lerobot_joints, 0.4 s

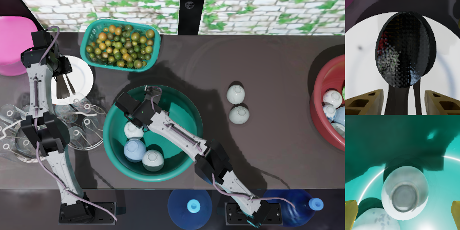R joints 53 143 137 -70 21 67, 371 82 89, 42 -4 -91, -26 -96 -7, 93. L joints 13 142 139 -66 -4 -5, 548 446 110, 34 15 -93, 33 -94 -4, 40. Camera 26 -8 1084, 32 0 -95, 0 -100 0
{"right_j1.pos": 52.8, "right_j2.pos": 143.4, "right_j3.pos": 137.0, "right_j4.pos": -70.3, "right_j5.pos": 21.3, "right_j6.pos": 66.7, "right_grip.pos": 99, "left_j1.pos": 12.9, "left_j2.pos": 142.3, "left_j3.pos": 139.3, "left_j4.pos": -65.8, "left_j5.pos": -3.7, "left_j6.pos": -5.1, "left_grip.pos": 42}

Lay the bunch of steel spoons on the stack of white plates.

{"right_j1.pos": 53.2, "right_j2.pos": 144.3, "right_j3.pos": 138.1, "right_j4.pos": -70.3, "right_j5.pos": 22.7, "right_j6.pos": 67.2, "right_grip.pos": 100, "left_j1.pos": 13.4, "left_j2.pos": 142.3, "left_j3.pos": 132.5, "left_j4.pos": -58.8, "left_j5.pos": -2.1, "left_j6.pos": -4.1, "left_grip.pos": 0}
